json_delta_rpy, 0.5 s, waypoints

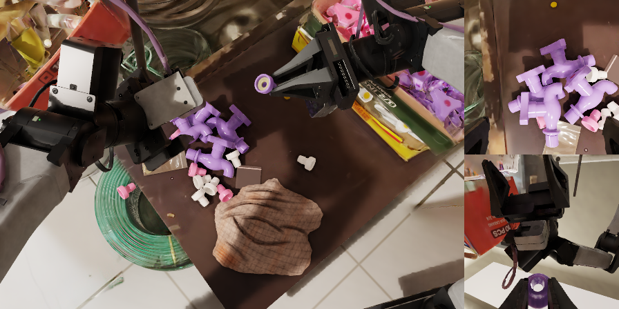R 363 -129 242, -1 100 -9, -100 -1 2, 12. L 389 17 153, 25 -59 -77, -96 -22 -14, 77. Camera 132 4 753, 28 -9 -95, -26 -97 2

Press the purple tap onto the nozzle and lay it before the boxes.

{"right": {"position": {"x": 0.2, "y": 0.0, "z": 0.2}, "rotation": {"roll": 0.0, "pitch": -0.1, "yaw": 0.0}, "grip": 0.07}, "left": {"position": {"x": 13.3, "y": 3.2, "z": -46.2}, "rotation": {"roll": 1.9, "pitch": -2.8, "yaw": 2.1}}}
